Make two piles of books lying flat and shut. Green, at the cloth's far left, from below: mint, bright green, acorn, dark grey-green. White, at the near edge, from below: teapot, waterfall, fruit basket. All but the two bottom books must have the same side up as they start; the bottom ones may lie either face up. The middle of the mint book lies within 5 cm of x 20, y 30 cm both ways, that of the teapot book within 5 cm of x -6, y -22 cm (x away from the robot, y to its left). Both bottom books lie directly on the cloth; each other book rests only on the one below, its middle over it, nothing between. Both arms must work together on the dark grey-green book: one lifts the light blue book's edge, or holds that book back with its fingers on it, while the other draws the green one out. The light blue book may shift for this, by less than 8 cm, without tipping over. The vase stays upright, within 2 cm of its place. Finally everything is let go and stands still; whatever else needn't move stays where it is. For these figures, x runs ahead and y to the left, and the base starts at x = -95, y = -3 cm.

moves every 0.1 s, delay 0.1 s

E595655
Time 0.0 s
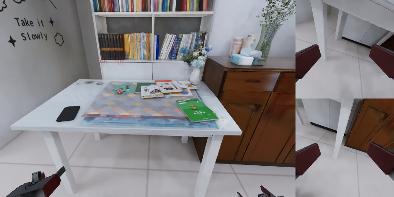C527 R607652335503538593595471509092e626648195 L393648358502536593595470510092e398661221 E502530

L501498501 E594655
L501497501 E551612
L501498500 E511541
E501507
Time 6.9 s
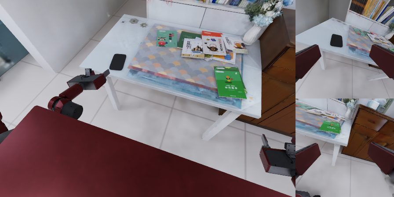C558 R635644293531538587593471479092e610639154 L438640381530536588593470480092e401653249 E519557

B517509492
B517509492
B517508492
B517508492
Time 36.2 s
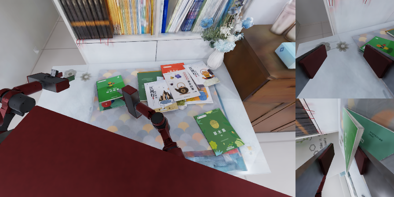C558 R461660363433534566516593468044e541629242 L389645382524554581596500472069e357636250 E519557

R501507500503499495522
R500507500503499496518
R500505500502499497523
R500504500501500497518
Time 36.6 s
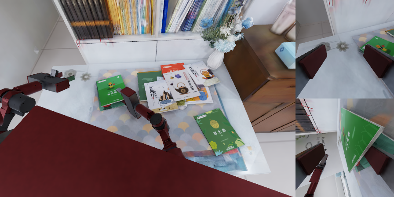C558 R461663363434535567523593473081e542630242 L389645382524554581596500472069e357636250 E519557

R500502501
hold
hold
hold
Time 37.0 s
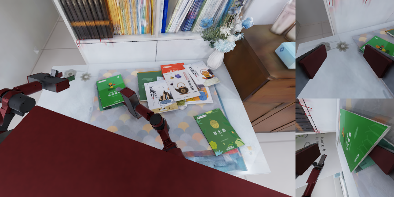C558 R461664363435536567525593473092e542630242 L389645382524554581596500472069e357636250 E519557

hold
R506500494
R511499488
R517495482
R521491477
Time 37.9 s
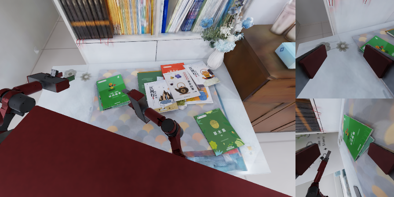C558 R474654352434537565527593474092e542635229 L389645382524554581596500472069e357636250 E519557

R563502496500487479500
R570507496499486478500
R573508497499486477495
R573507496499486477495
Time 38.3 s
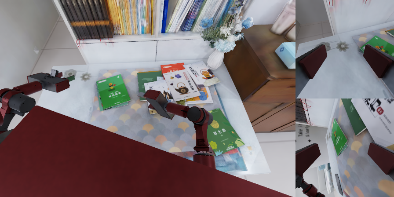C558 R499656349437558552558580482091e556639238 L389645382524554581596500472069e357636250 E519557

R573507497500486477500
R574507497500485477500
R574507496499485477500
R572506497499486478500
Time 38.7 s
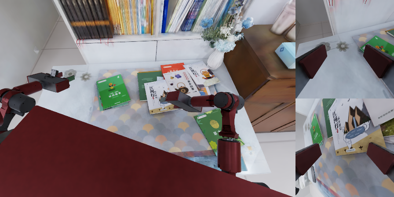C558 R530659347450578538584555497088e578640251 L389645382524554581596500472069e357636250 E519557

R573506497499486478494
R571506496499486478494
R572506496499486477500
R569506497499487479500
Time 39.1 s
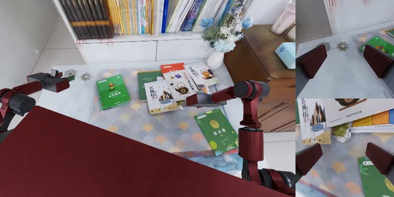C558 R560662346471591529595525518084e597636260 L389645382524554581596500472069e357636250 E519557

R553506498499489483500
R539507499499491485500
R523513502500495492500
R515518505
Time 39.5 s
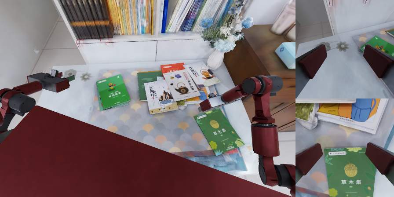C558 R580665345489596525595502533084e609634263 L389645382524554581596500472069e357636250 E519557

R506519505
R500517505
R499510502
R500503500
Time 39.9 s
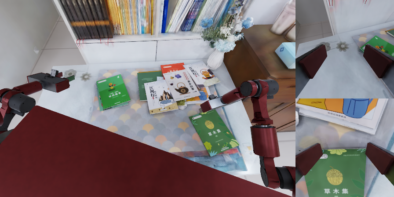C558 R583672347490596525595501533083e611634261 L389645382524554581596500472069e357636250 E519557

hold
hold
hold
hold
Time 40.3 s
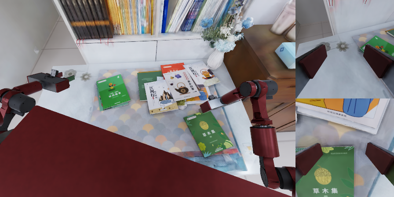C558 R583673347490596525595501533083e610635261 L389645382524554581596500472069e357636250 E519557

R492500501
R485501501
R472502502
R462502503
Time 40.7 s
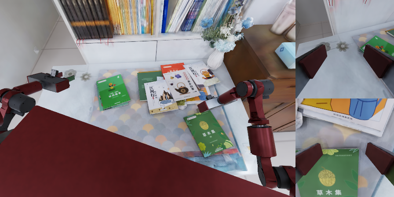C558 R578673348491596525594501533083e608635262 L389645382524554581596500472069e357636250 E519557

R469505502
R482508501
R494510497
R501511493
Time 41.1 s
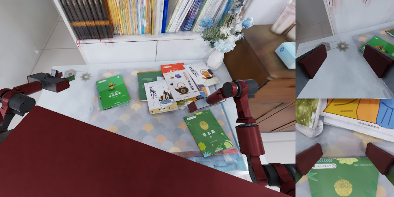C558 R568676348490596525594501533083e601635262 L389645382524554581596500472069e357636250 E519557

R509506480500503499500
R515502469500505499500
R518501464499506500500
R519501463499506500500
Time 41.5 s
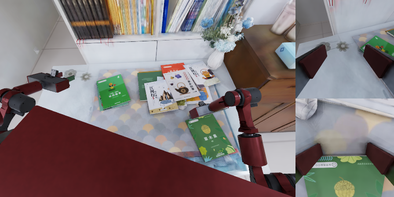C558 R572678339492596525596500529083e603640254 L389645382524554581596500472069e357636250 E519557

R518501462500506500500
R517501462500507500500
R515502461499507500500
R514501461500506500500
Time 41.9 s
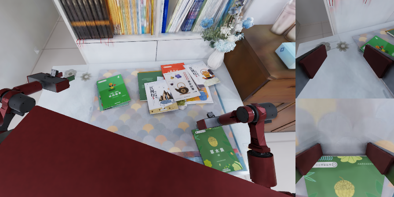C558 R579678323494596526598500520083e607645241 L389645382524554581596500472069e357636250 E519557

R511501470500505500500
R507501480499504500500
R504494490
R501487497
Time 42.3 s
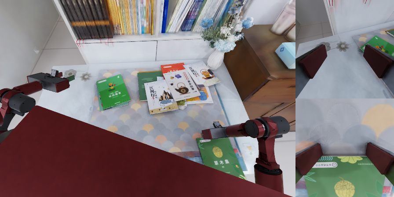C558 R583678312496597526599500513083e609648233 L389645382524554581596500472069e357636250 E519557

R501476499
R503468498
R507476492504505504493
R511487486508510508493
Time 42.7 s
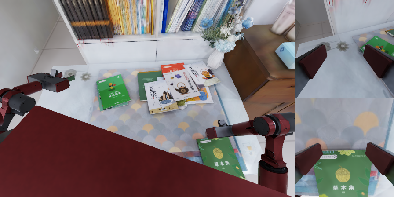C558 R585668311496596527599501511081e610647234 L389645381524554581596500472069e357636250 E519557

R520493471511515512491
R526495461513519516492
R530496454514521517490
R531496453514522517492
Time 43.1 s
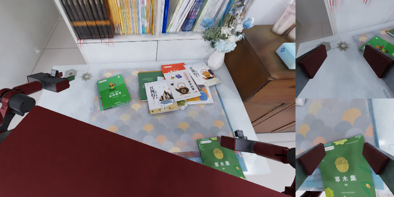C558 R593663299486588546597521489069e610650207 L389645382524554581596500472069e357636250 E519557

R527498453514522518489
R522499454514522518491
R517501453509516523494
R511504452504509529495
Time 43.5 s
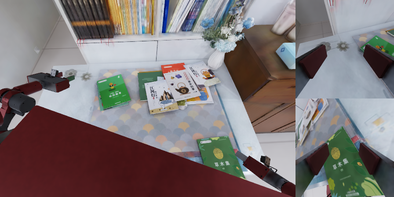C558 R604662280481571568580551468056e601641162 L389645382524554581596500472069e357636250 E519557

R508504454502506531495
R504505455502505532500
R502506461502505530495
R501506467502505527500
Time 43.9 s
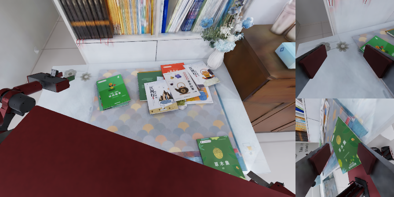C558 R607664262459554573546582466050e598627141 L389645382524554581596500472069e357636250 E519557

R500508477502503520500
R500509486502502513500
R500519491506501509500
R500531493509501507500
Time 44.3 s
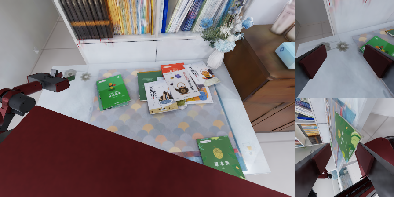C558 R607668252449539577522592468048e594625139 L389645382524554581596500472069e357636250 E519557

R501526497507501505500
R500517499505500504500
R500508500502500502500
hold
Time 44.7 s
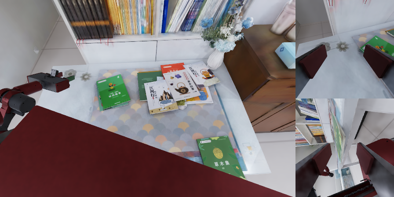C558 R608678251447528580516596476048e592629144 L389645382524554581596500472069e357636250 E519557

hold
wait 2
R495501504
R490501507500502500500
R486501514500502500493
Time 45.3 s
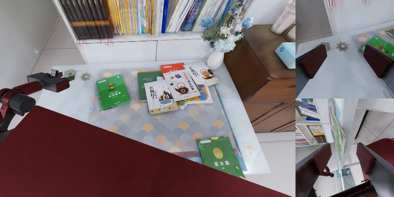C558 R606678252448528581515596477048e590630144 L389645382524554581596500472069e357636250 E519557

R483501520500501500493
R486500518501500500493
R491499513500500500494
R496499507500500500461
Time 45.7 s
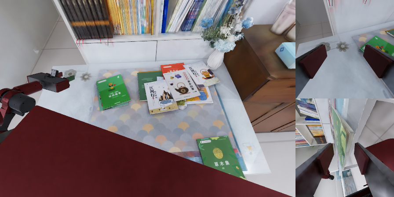C558 R600678259449528581515596477039e586632147 L389645382524554581596500472069e357636250 E519557

R499500502500500500462
R500500500500500500487
R500500500500500500489
R500500500500500500489
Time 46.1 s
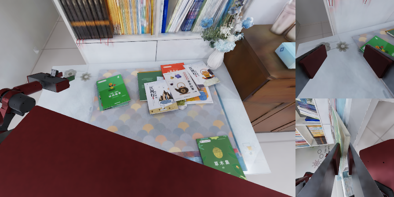C558 R600678260449528581514596476012e586632147 L389645382524554581596500472069e357636250 E519557

R500500500500500500489
R499492501
R499484502
R499469504
R498456505
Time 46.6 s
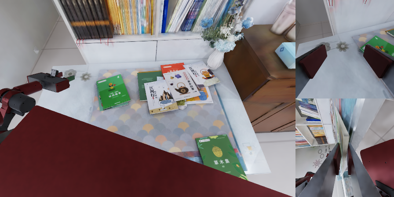C558 R599672261449527581514596477009e586631147 L389645382524554581596500472069e357636250 E519557

R498452511500500499493
R499453516500500499495
R500466514
R501479509
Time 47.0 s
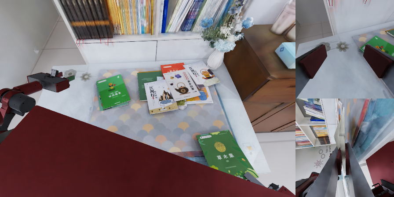C558 R598654265449528581514596476005e588630144 L389645382524554581596500472069e357636250 E519557

R501490505
R500497502
hold
hold
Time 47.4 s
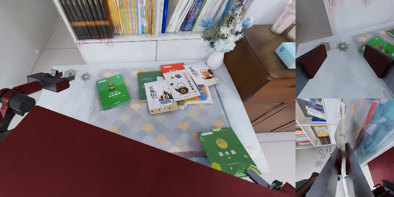C558 R598651267449529581515596476005e590631145 L389645382524554581596500472069e357636250 E519557

R496499506500499500496
R492498513
R483497528500496500496
R475496541501494501496
R469495552501492500496
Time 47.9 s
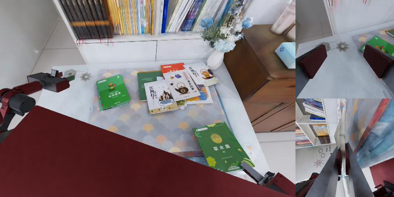C558 R593650276446529579516596476005e592635152 L389645382524554581596500472069e357636250 E519557

R464495557500492500496
R462494559501492499496
R459495558501491500496
R454495554501492500496
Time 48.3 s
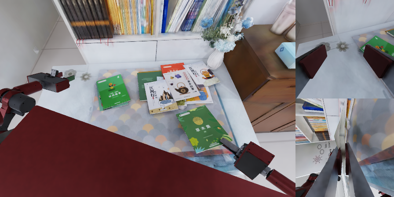C558 R577649299437529572519596478005e596647176 L389645382524554581596500472069e357636250 E519557

R450495551501493500496
R445497547500495501496
R445499543499498501496
R440498539499499502496
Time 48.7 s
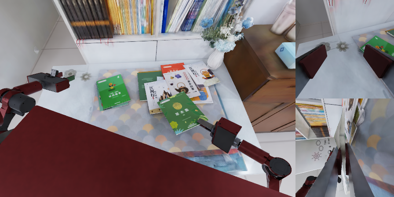C558 R556649320431529566520596480005e589652199 L389645382524554581596500472069e357636250 E519557

R439499536499501502496
R438500534498501502496
R436500532498501502496
R435500530499501502496
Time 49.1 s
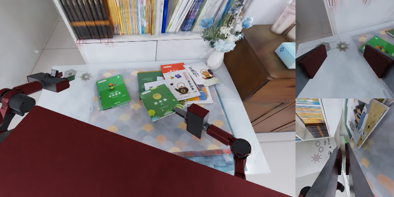C558 R530650335431529566518596477005e573650212 L389645382524554581596500472069e357636250 E519557

R434500528499501503496
R434500528499501503496
R435502527499501502496
R433500528499501502496
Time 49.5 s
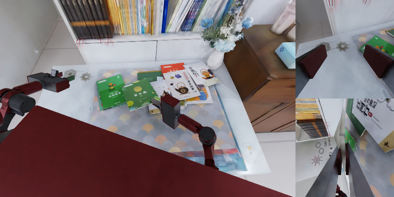C558 R502651348431528567514596475005e556644221 L389645382524554581596500472069e357636250 E519557

R434499528498501502496
R437502526
R438501526499501502496
R453505520497501501496
